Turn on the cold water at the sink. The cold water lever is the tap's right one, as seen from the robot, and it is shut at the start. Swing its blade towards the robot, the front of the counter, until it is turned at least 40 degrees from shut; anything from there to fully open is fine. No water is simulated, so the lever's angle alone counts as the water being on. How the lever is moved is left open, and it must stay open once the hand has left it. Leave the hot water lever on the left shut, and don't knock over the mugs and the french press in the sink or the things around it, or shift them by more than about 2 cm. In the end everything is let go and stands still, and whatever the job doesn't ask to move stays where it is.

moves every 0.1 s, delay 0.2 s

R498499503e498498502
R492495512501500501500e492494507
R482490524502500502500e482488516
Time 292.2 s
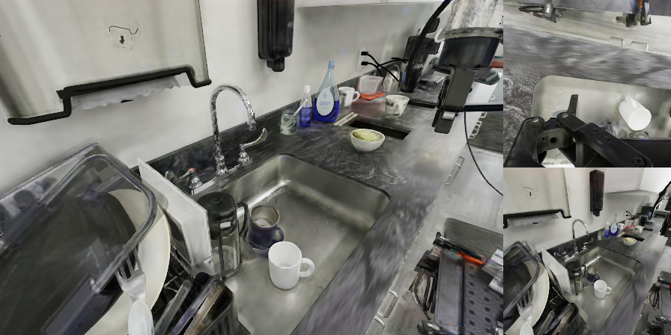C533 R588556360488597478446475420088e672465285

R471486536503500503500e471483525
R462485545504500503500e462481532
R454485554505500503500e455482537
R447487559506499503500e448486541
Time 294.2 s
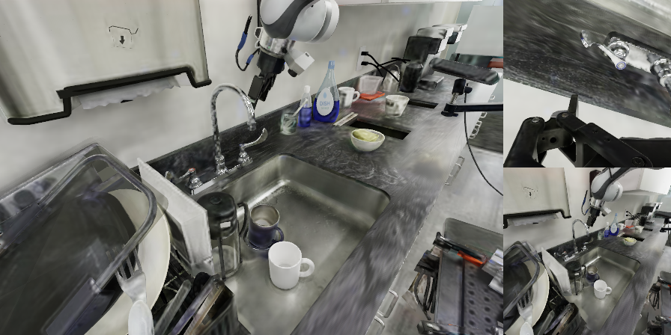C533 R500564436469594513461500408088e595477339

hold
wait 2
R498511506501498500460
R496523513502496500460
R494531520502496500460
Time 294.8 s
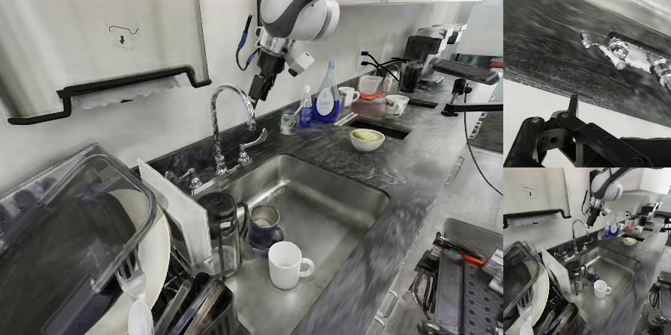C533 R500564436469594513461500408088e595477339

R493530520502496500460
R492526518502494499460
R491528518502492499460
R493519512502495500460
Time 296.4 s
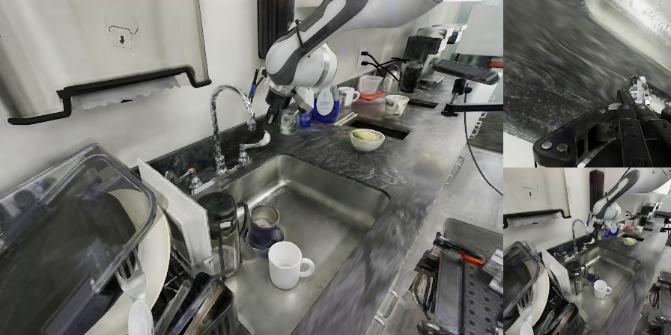C533 R506592440469594513479507402000e593484346

R499501483
R500501491
R499500493
R498500493
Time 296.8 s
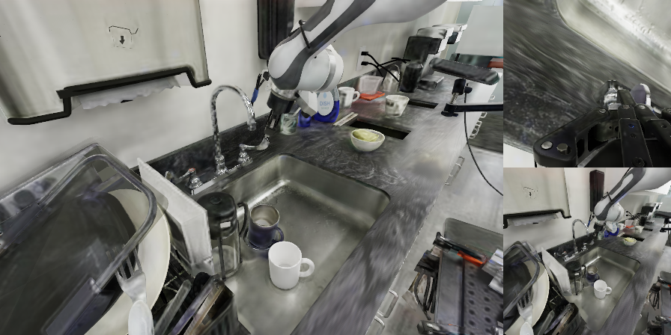C533 R506592432469594513479507402000e594480341

R497500491
R498500492
R499500494
R499500493
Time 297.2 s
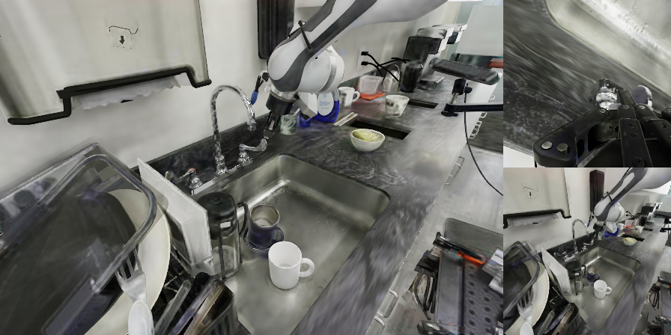C533 R505591429469594513479507402000e594479340

R498500493
R500500496
hold
R502500502
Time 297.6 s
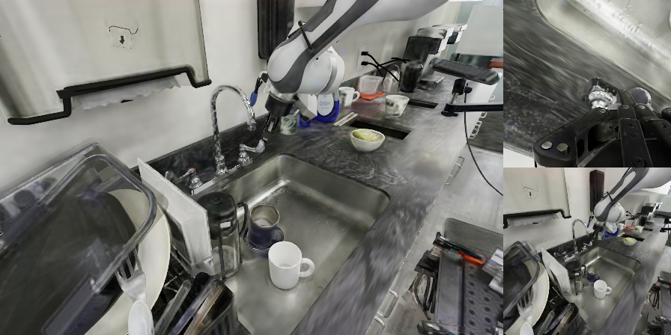C533 R505591426468594513479506402000e594478339

R501500501
R505486505
R509472510
R518456511499500500540
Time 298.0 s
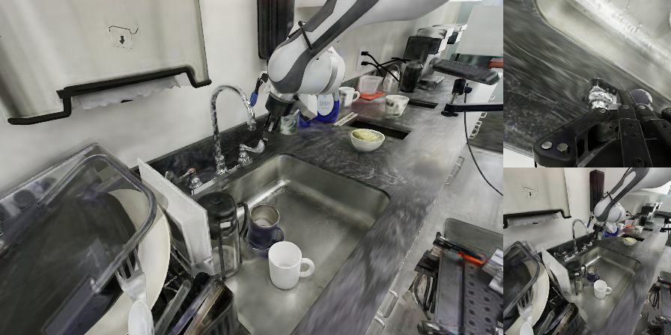C533 R505591427469594513479507402000e595477338

R523451510499500500540
R530453504500500499540
R534455498500500499540
R522476495499500500540
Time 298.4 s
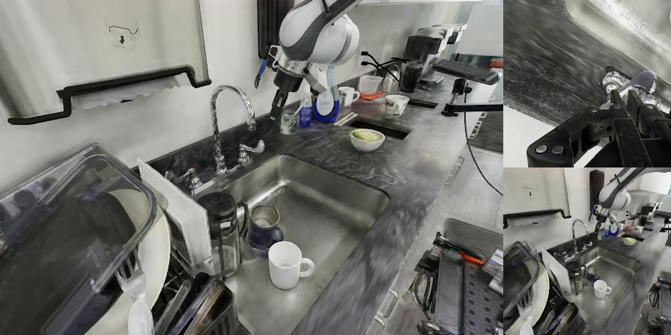C533 R511576431468594513479507403013e601472336

R508493498500500500540
R497507501500500499540
R496504501500500500538
R499498501500500500529
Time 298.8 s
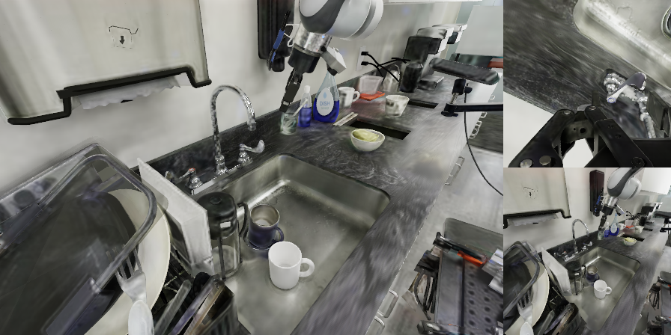C533 R520563430469594513479506402050e610466331

R501499501500500500519
R500501500500500500510
hold
hold
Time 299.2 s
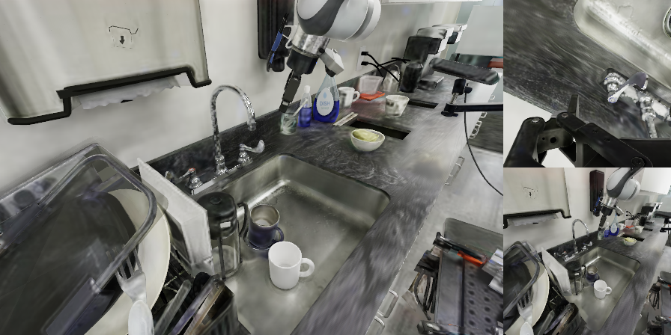C533 R519564430469594513479506403088e609466332

hold
hold
hold
hold
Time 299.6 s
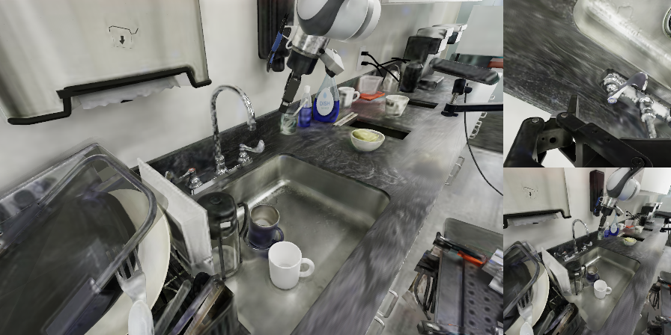C533 R519564430469594513479506402089e609466332

hold
hold
hold
hold
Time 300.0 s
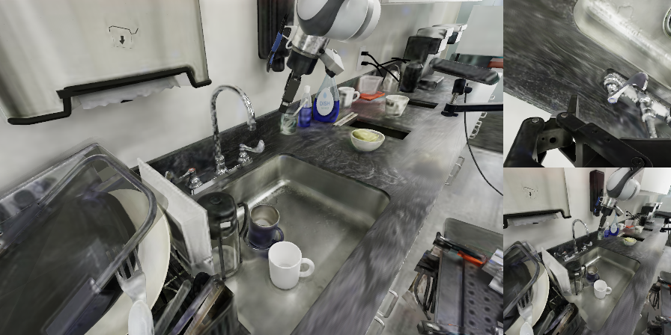C533 R519564430469594513479507403089e609466332

hold
hold
hold
hold
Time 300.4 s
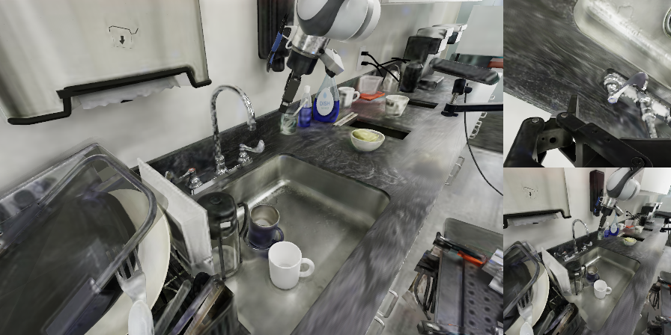C533 R519564430469594513479507403089e609466332

done
